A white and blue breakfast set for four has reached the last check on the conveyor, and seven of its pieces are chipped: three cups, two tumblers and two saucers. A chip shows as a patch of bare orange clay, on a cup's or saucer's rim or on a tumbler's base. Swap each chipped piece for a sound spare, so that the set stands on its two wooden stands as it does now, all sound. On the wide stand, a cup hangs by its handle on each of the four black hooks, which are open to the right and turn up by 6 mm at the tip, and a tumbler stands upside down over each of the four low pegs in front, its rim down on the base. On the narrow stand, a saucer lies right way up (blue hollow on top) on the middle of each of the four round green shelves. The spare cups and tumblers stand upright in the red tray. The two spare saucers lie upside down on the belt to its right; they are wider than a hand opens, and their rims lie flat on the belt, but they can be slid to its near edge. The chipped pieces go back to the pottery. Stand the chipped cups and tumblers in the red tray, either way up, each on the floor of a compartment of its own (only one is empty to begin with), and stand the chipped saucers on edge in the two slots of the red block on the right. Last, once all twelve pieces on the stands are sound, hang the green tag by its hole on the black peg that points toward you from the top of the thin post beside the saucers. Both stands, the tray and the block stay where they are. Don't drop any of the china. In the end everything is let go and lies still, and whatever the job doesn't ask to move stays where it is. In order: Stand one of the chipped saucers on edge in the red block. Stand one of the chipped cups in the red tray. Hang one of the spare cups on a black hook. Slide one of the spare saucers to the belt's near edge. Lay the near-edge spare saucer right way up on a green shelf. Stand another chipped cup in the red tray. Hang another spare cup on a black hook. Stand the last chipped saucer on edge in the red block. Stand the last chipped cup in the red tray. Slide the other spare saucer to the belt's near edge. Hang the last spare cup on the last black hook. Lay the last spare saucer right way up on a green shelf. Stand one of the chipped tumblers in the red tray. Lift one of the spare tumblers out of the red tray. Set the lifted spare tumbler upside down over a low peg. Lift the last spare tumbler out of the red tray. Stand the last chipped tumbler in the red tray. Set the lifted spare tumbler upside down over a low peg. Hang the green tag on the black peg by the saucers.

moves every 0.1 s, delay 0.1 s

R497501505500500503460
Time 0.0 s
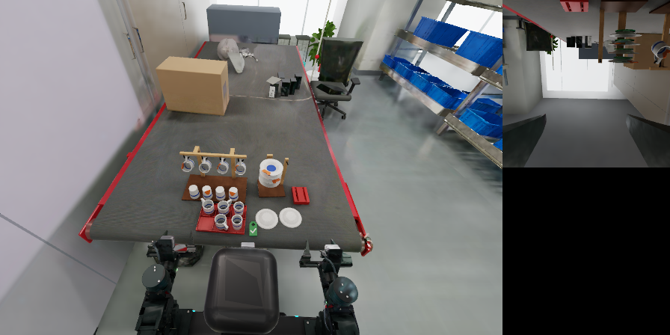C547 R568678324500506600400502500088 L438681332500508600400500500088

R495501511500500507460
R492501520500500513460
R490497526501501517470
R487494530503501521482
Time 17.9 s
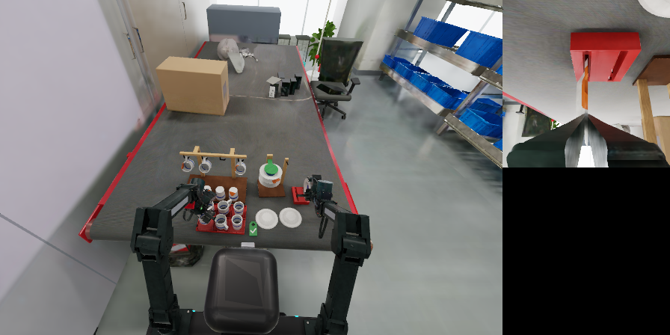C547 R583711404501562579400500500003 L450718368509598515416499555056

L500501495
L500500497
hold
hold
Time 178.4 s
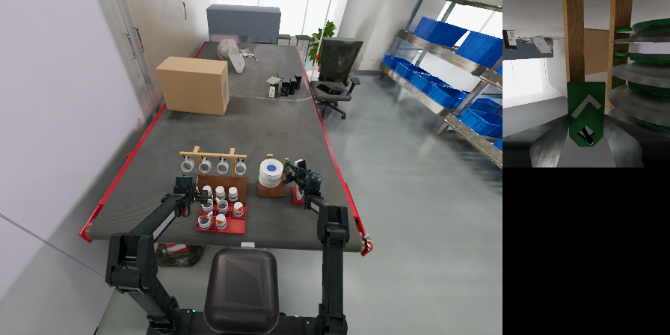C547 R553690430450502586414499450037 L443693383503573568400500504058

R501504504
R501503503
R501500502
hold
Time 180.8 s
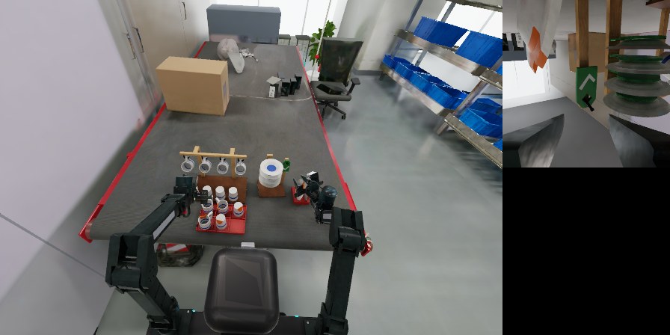C547 R565692411450503587413499450048 L443693383503573568400500504058

R502496494
R502496493
R503496492
R503496492
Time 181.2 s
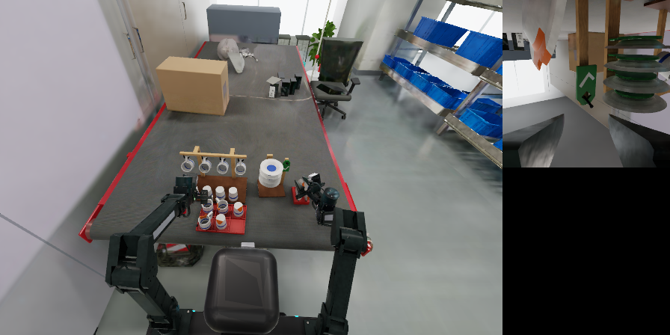C547 R566692409450502587413500450048 L443693383503573568400500504058

R502496494
R500496497
R499496498
R499497498
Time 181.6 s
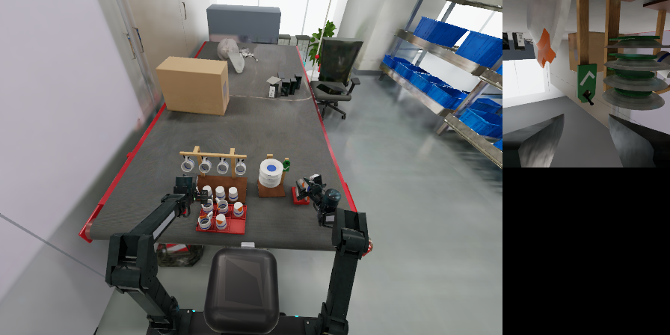C547 R567691407450502587413500450048 L443693383503573568400500504058

R499497498
R499497499
R499497499
R499498499
hold
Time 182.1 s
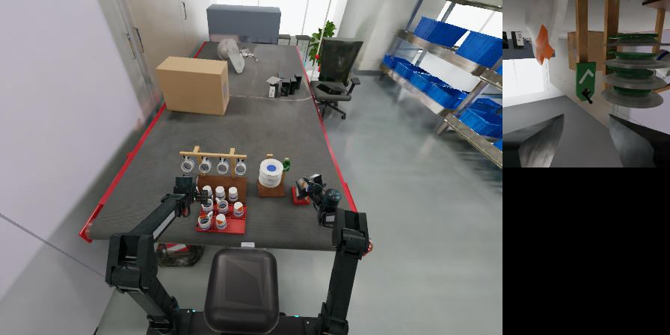C547 R567691407450502587413500450048 L443693383503573568400500504058

hold
hold
hold
hold
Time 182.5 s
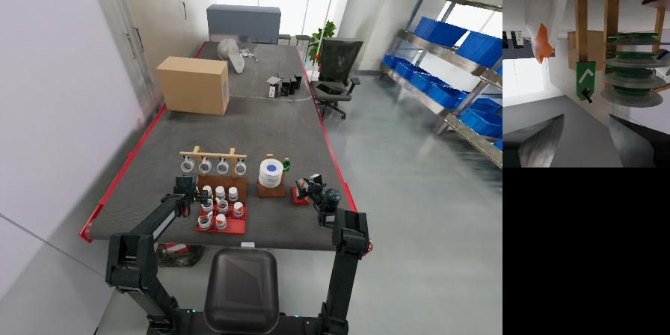C547 R567691407450502587413500450048 L443693383503573568400500504058

hold
hold
hold
hold
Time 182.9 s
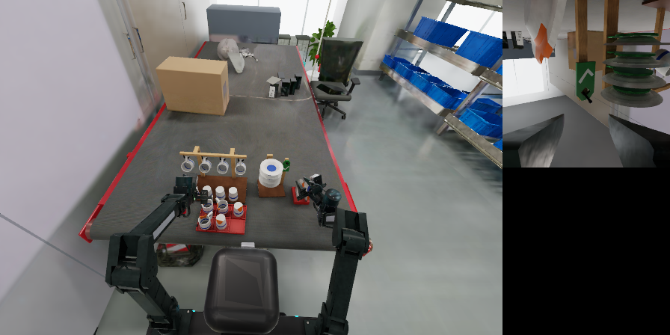C547 R567691407450502587413500450048 L443693383503573568400500504058

hold
hold
hold
hold
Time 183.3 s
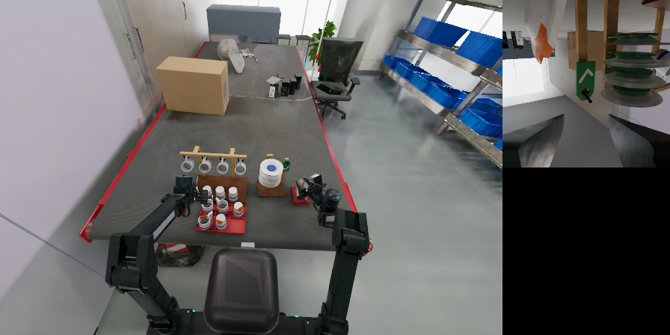C547 R567691407450502587413500450048 L443693383503573568400500504058

done
